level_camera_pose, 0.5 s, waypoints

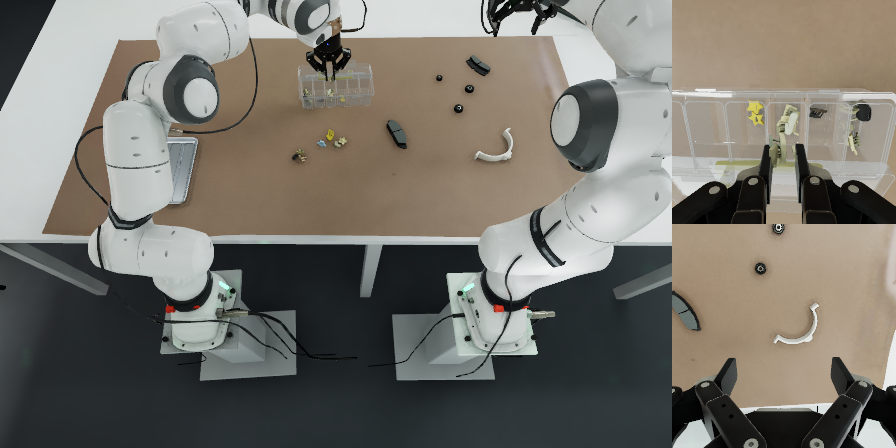R 418 650 819, 6 100 -6, 100 -6 -4, 87. L -34 882 938, 3 100 0, -100 3 -6, 20. Camera 987, -2 90 43, 100 2 0
R605663455506600494600494496087 L492720484503600500400503494020

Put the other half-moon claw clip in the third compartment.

L491728488500600500400500494000
